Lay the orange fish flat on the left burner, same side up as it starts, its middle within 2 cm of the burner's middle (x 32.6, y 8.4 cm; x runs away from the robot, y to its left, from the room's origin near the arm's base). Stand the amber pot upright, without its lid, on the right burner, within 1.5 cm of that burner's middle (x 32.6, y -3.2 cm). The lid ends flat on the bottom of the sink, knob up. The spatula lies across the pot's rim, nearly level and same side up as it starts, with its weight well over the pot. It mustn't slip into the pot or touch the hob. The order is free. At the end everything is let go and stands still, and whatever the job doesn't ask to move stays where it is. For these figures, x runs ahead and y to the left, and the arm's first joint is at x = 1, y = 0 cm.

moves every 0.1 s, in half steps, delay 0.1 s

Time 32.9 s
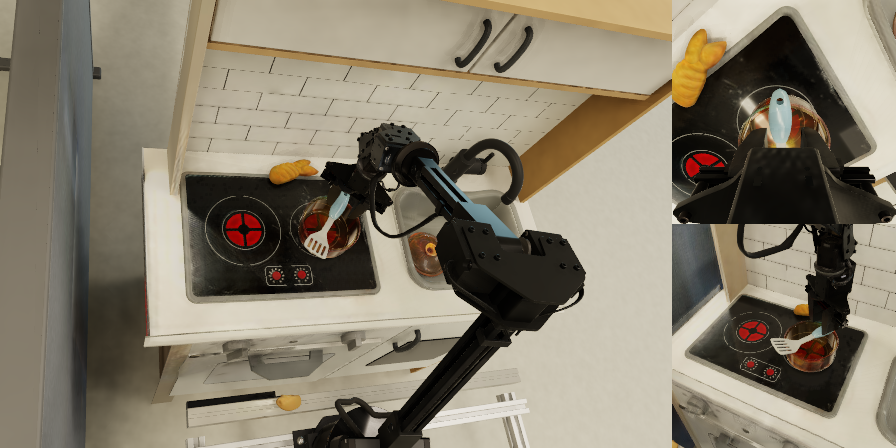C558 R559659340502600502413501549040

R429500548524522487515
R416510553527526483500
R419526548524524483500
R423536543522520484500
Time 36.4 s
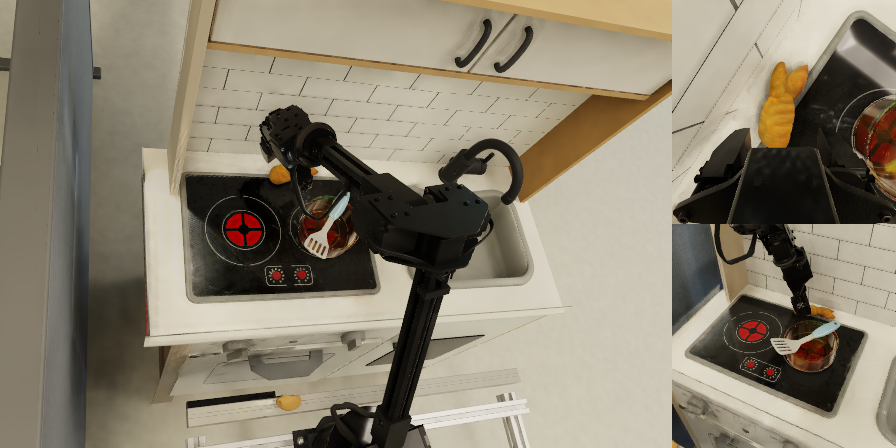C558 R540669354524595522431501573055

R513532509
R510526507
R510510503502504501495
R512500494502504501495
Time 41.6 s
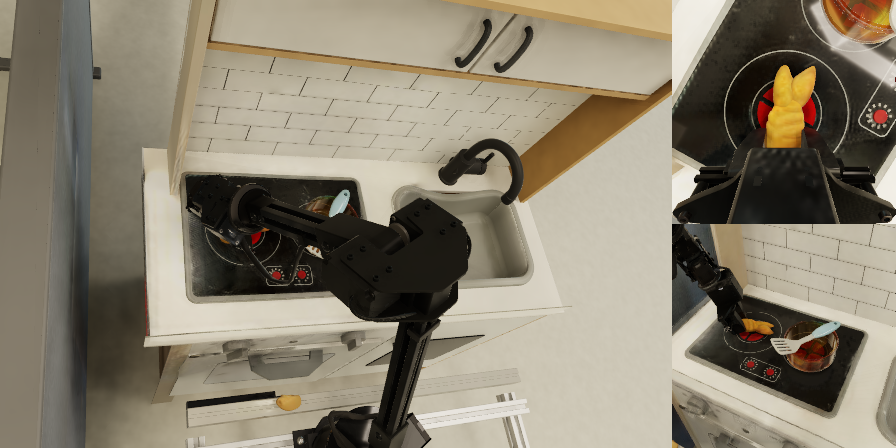C558 R523673329529593522436501577029

R499508502503500500517
R498506503500498500515
R499506502
R498504503
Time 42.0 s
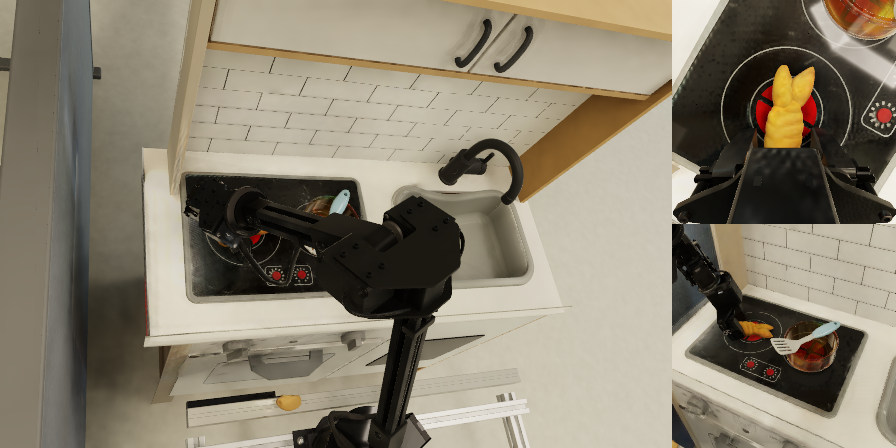C558 R523674329529593523437501577046

R498504503
R499504502
R493482507505500503500
R487462511508500506500
R478442499504500505500
R473430486500500500500
R477454491
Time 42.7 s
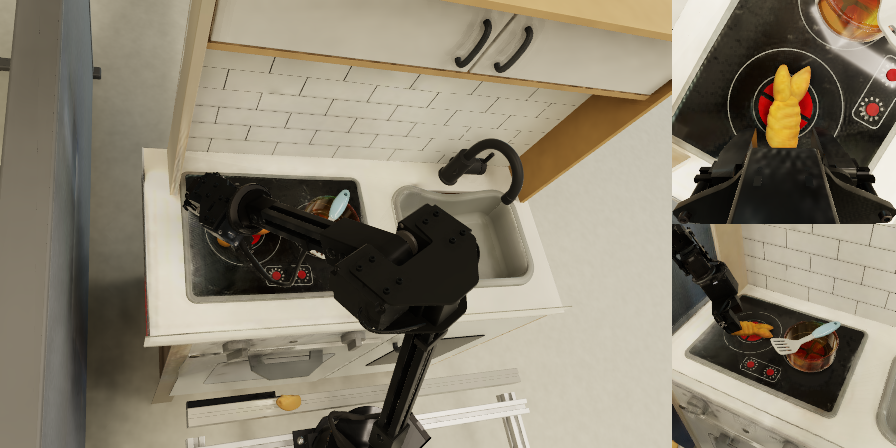C558 R521665326530593522437502578046

R483480503
R494496505
R497498505
R497500505
R497498505
R497498505
R497498505
R497498505
R497498505
R498498503
R497498505
R498498503
R498498506
R498498503
R498498503
R498498503
R498498503
hold
R498498503
R497498505
hold
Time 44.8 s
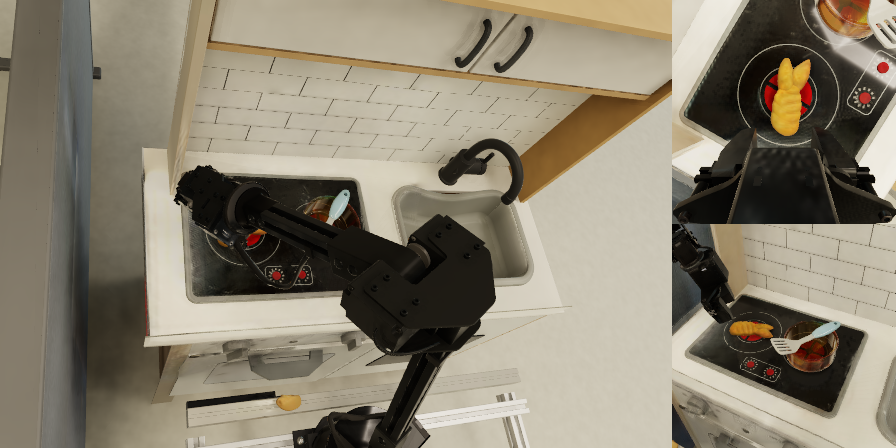C558 R519663326529593524436500577046

hold
hold
hold
hold
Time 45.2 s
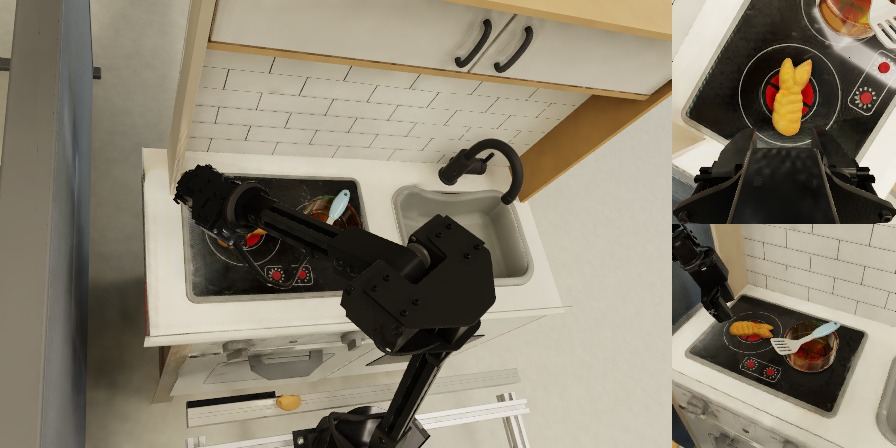C558 R519663327528593524436500577046

hold
hold
hold
hold
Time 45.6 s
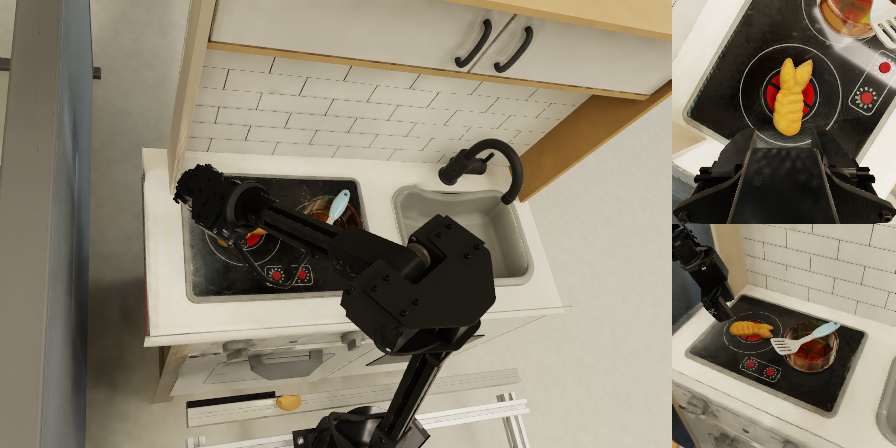C558 R519663327528593524436499577046

hold
hold
hold
hold
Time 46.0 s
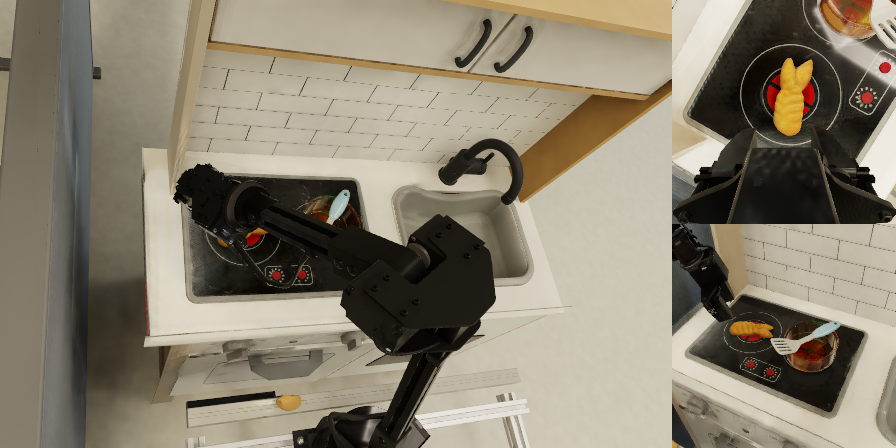C558 R519663327528593524436499577046

done
